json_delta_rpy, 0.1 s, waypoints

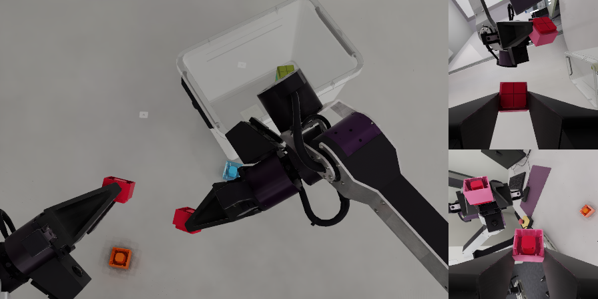R 227 34 311, -29 82 -49, 34 -38 -86, 31. L 256 131 362, 48 -84 24, 42 -2 -91, 31. Camera 49 11 946, 40 -2 -92, -5 -100 0

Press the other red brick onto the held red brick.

{"right": {"position": {"x": -16.8, "y": 21.4, "z": 24.9}, "rotation": {"roll": 2.1, "pitch": 1.2, "yaw": 0.5}, "grip": 0.00}, "left": {"position": {"x": 0.0, "y": 0.5, "z": -0.1}, "grip": 0.00}}
